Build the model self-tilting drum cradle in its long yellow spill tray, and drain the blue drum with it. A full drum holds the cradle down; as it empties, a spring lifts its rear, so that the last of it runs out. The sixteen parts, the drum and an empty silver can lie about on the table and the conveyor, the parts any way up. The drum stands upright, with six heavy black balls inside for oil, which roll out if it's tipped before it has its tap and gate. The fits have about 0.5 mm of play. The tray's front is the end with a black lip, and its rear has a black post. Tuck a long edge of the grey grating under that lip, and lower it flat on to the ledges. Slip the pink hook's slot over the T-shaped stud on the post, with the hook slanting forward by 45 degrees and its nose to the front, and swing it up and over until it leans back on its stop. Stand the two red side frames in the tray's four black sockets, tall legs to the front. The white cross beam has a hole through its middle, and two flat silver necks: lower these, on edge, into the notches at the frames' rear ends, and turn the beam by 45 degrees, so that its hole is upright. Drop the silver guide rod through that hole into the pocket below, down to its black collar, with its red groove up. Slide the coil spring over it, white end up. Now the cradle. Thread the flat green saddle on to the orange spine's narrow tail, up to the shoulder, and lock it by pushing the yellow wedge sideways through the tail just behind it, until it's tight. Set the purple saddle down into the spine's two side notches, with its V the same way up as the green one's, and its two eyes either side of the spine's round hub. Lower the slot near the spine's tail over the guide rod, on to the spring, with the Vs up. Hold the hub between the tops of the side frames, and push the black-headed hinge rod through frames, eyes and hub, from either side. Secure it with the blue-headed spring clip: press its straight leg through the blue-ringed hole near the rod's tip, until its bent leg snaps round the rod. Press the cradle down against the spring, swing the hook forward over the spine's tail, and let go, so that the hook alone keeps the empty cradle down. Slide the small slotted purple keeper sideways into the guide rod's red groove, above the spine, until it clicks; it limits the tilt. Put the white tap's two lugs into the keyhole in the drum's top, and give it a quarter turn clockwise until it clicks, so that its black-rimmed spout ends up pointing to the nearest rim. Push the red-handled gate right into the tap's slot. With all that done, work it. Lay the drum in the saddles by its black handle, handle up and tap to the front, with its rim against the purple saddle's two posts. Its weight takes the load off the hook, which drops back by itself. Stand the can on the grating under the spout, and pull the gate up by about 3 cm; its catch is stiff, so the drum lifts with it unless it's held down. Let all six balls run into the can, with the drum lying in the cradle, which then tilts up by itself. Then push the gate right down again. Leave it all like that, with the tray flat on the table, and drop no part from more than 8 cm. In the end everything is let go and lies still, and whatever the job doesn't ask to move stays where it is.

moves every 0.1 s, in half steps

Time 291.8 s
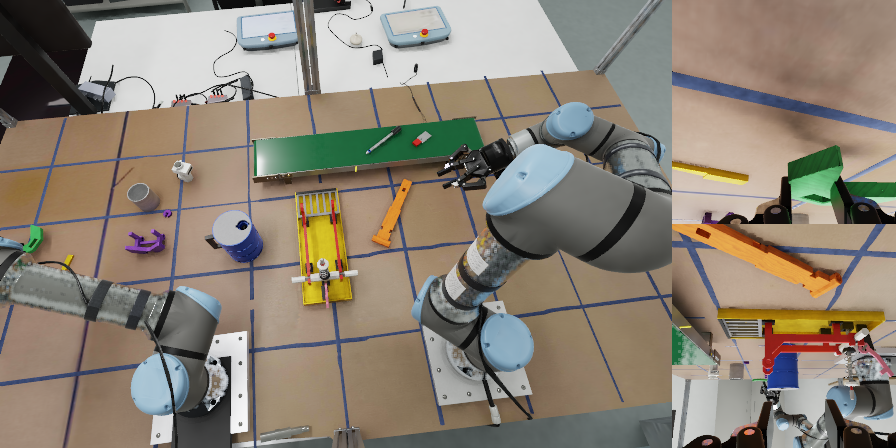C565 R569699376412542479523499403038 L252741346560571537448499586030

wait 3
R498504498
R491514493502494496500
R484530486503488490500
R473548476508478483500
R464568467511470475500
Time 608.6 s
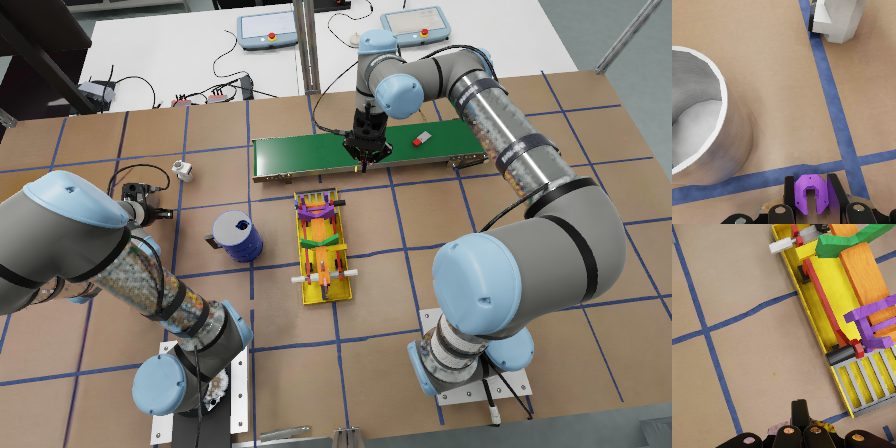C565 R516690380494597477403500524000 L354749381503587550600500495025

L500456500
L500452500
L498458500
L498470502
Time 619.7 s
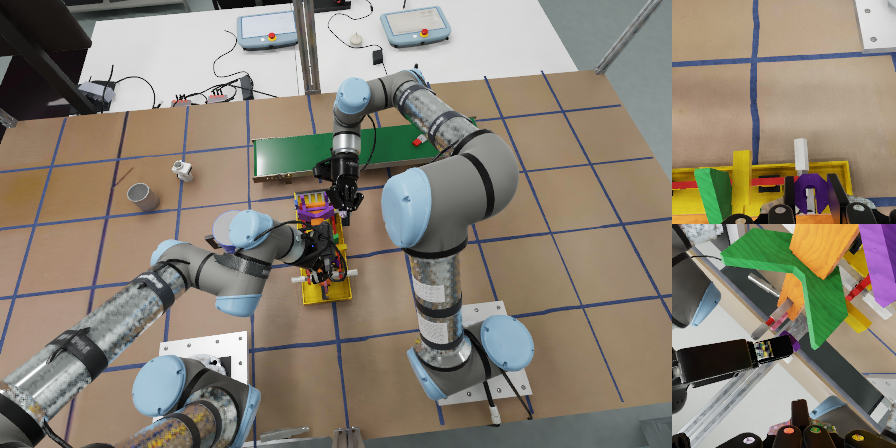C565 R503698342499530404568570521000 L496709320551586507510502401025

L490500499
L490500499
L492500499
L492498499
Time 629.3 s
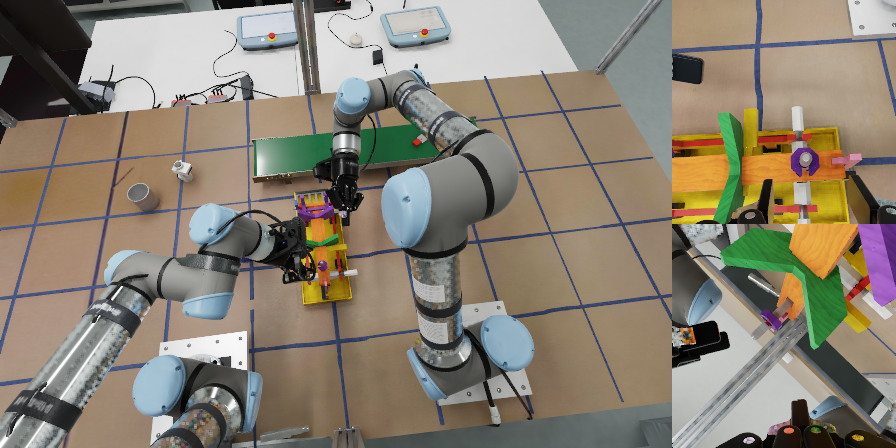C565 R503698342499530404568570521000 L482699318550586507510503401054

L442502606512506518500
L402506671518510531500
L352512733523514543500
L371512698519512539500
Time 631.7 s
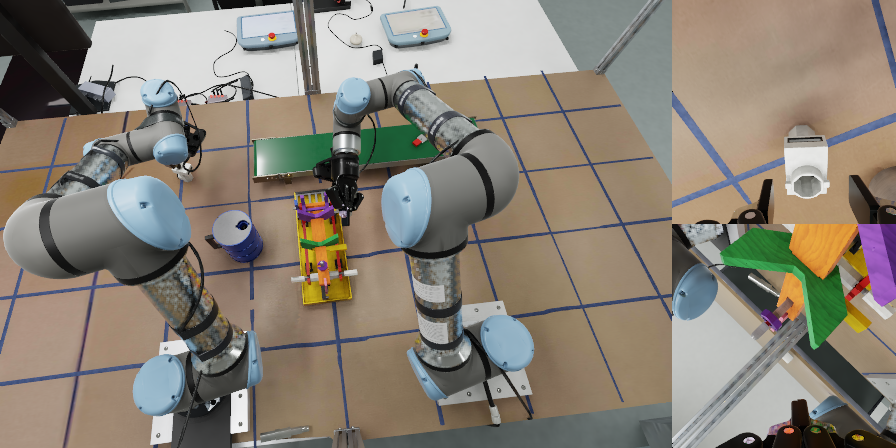C565 R503698342499530404568570521000 L371723414476597508471500404054

L483506504
L492504501
L496504500
hold
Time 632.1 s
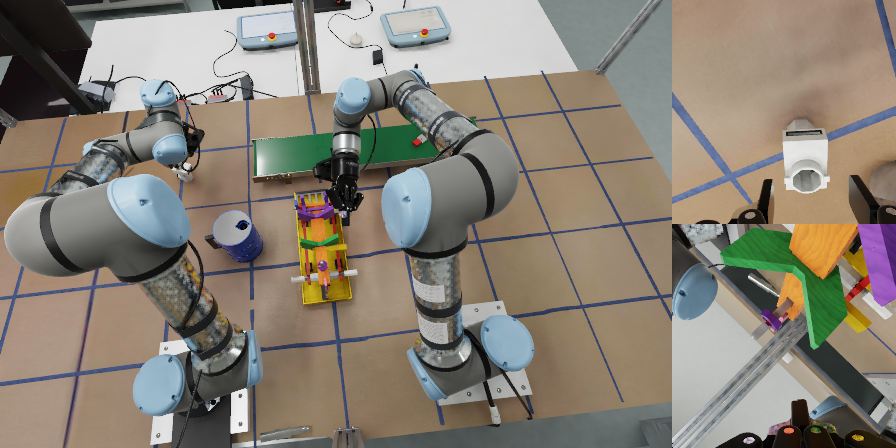C565 R503698342499530404568570521000 L370723414475597507471500404054

hold
hold
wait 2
L502512500498500500512
L500522500498500500512
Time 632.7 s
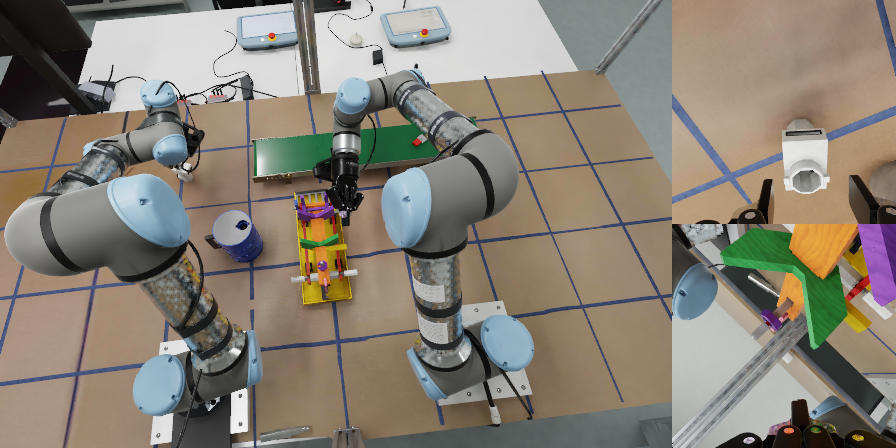C565 R503698342499530404568570521000 L369724414475596507471499404054

L500530500500500500512
L500534502500500500512
L500534500
L500532500
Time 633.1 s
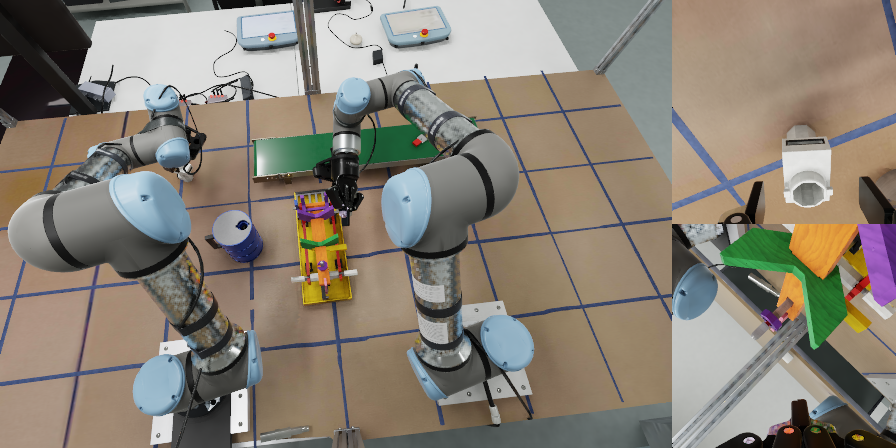C565 R503698342499530404568570521000 L369728414475596507471499404066

L500530500
L500528500
L500524502
L500522502
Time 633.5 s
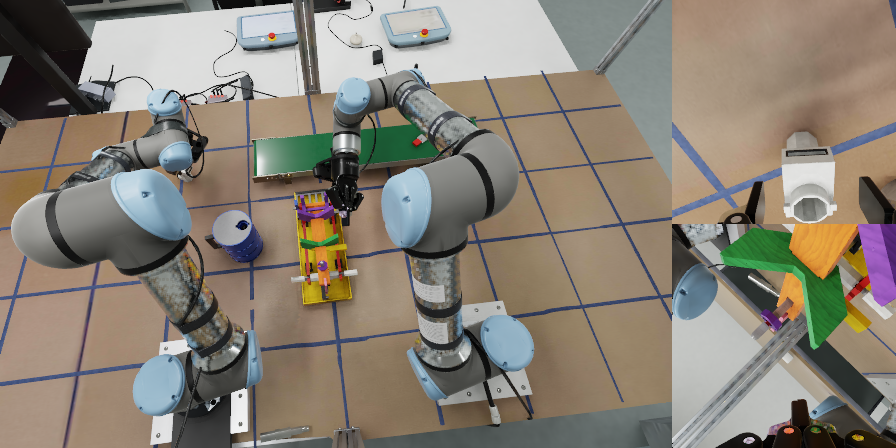C565 R503698342499530404568570521000 L369731414475596507471499404066

L498518502
L498516500
L498514500
L498514500
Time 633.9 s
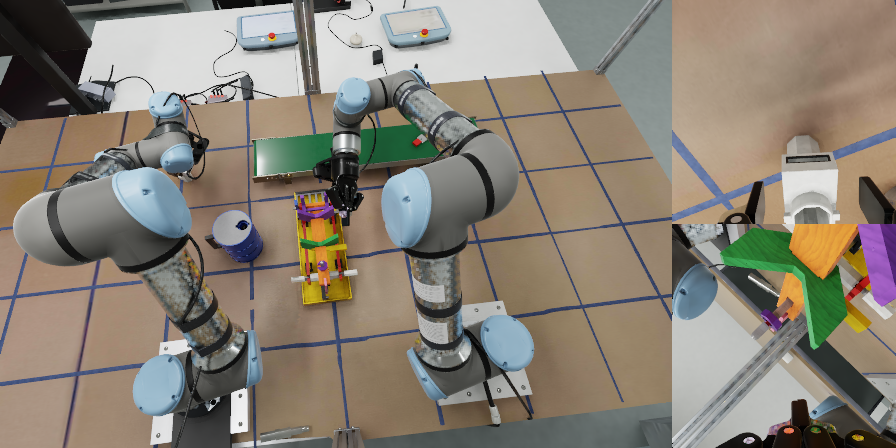C565 R503698342499530404568570521000 L369733414475596507471499404066

L498514502
L498512502
L498512502
L498510502
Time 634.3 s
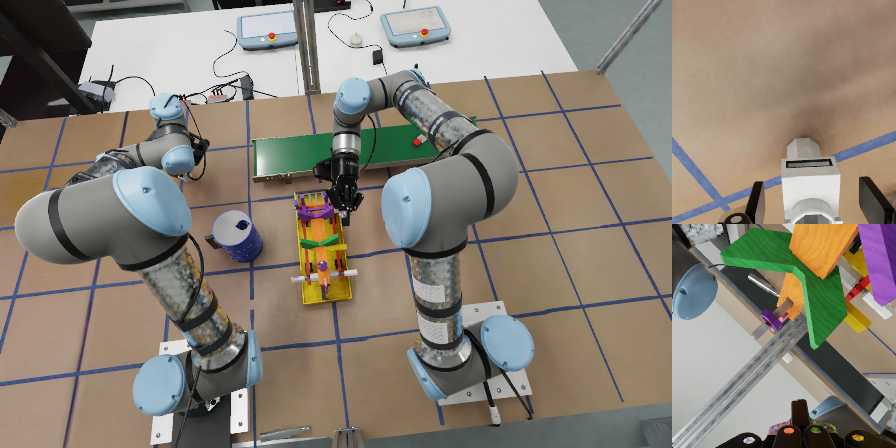C565 R503698342499530404568570521000 L369735414475596507471499404066

L498508502
L498506500
L498506500
L498506500
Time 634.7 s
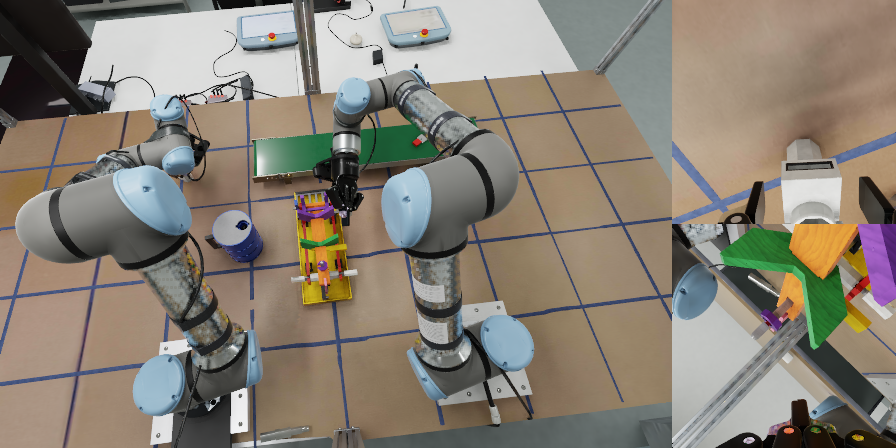C565 R503698342499530404568570521000 L369735414475596507471499404066

L498508502
L498508502
L498508502
L498508502
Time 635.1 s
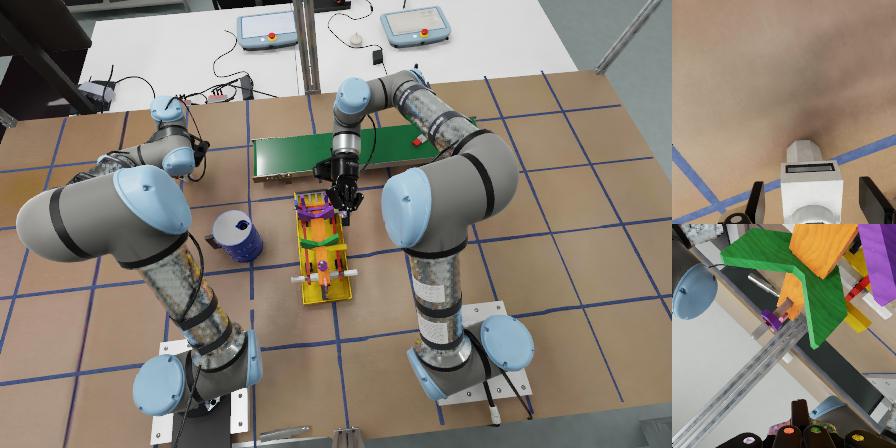C565 R503698342499530404568570521000 L368736414475596507471499404066

L500508502
L500508500
L500506500
hold
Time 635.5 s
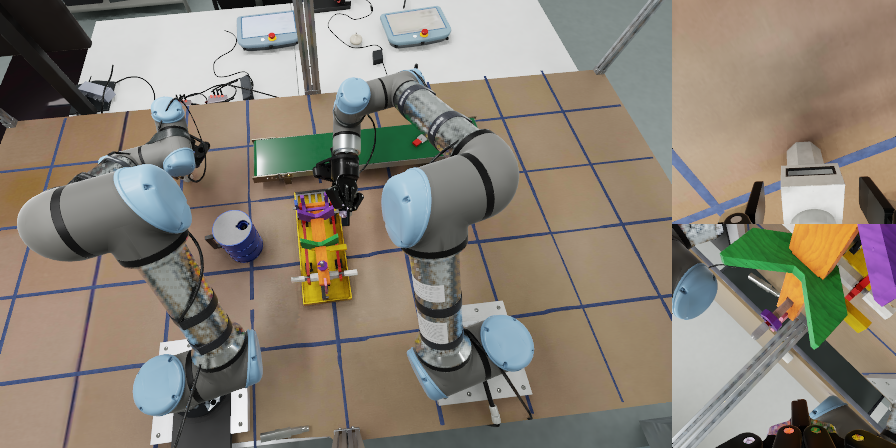C565 R503698342499530404568570521000 L368737414475596507471499404066

hold
hold
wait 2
L500500500500498500460
L500500500500498500460
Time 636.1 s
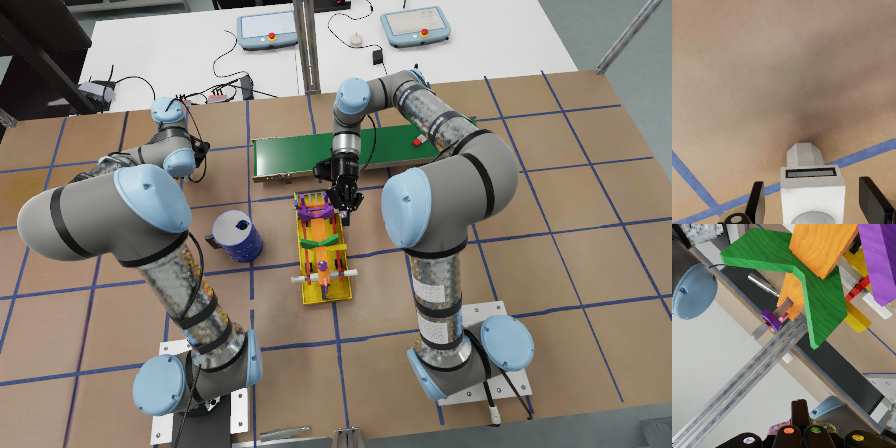C565 R503698342499530404568570521000 L368738414475597507471499404066

L500500500500498500460
hold
L500498502500500500460
L500498502500500500461
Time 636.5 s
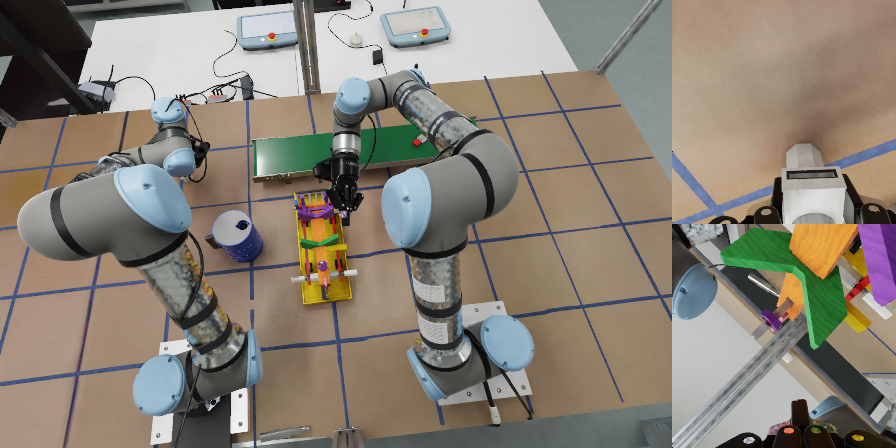C565 R503698342499530404568570521000 L368738414475597507472499404039

L500498502500500500461
L500498502500500500461
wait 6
L500488498
L500476498
L500464498
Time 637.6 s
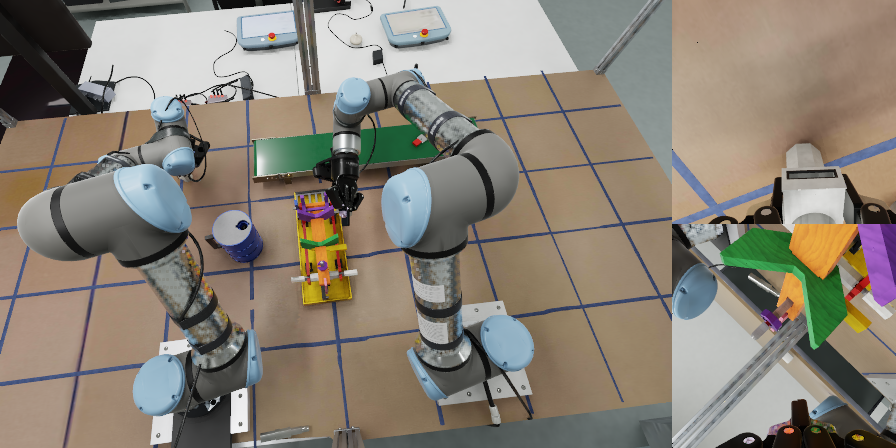C565 R503698342499530404568570521000 L368737414475597506472499404039

L500454500
L500450500
L500456500
L500468500
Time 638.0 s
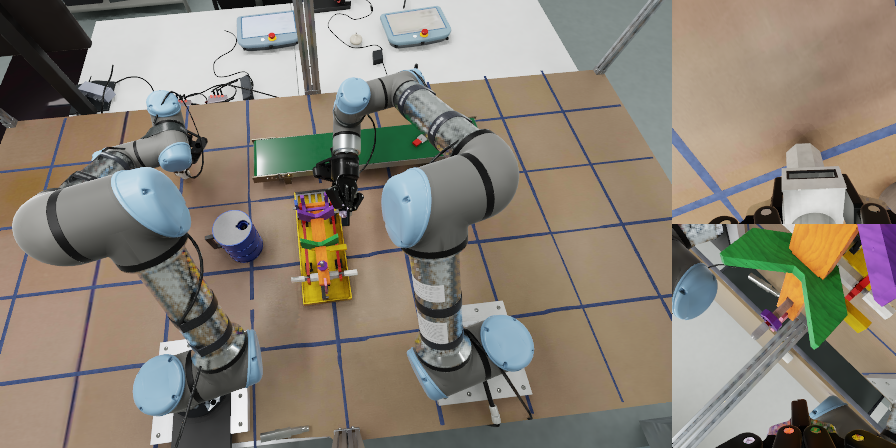C565 R503698342499530404568570521000 L368732414475597506472499404039

L500478500
L500486500
L500490500
L500494502
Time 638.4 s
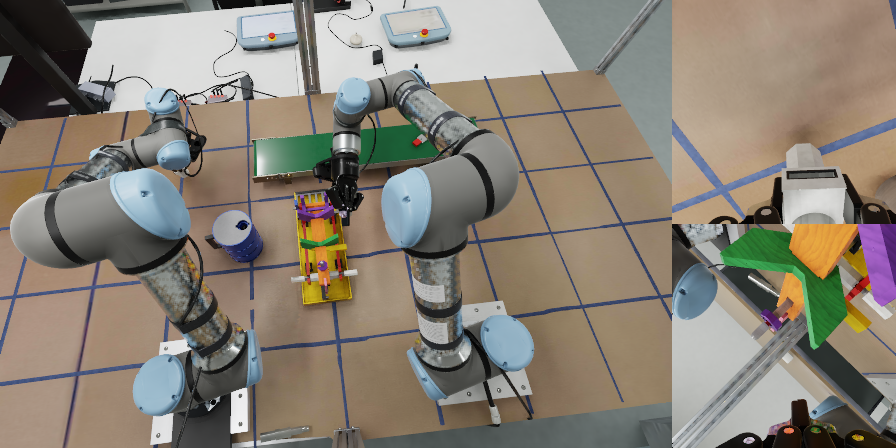C565 R503698342499530404568570521000 L368730414475597506472499404039

L500496502
hold
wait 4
R497492508496506498500
R491472527487520492500
